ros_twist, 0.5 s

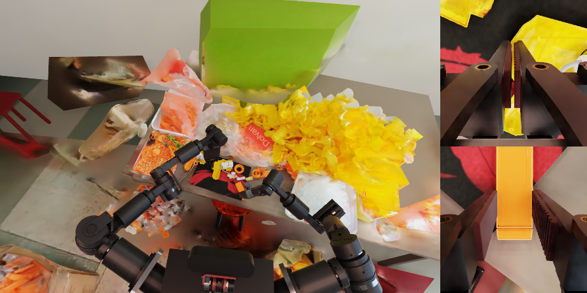R 423 -100 29, 33 18 -93, 47 -88 -1, 31. L 580 102 27, 0 0 -100, 40 -92 0, 2. Camera -108 8 1295, 55 4 -84, 10 -99 2

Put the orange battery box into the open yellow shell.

right_twist: {linear: {x: 0.003, y: 0.007, z: 0.053}, angular: {x: -0.01, y: 0.01, z: -0.05}}
right_gripper: {position: 0.024}
left_twist: {linear: {x: 0.000, y: 0.000, z: 0.000}, angular: {x: 0.00, y: 0.00, z: 0.00}}
left_gripper: {position: 0.000}
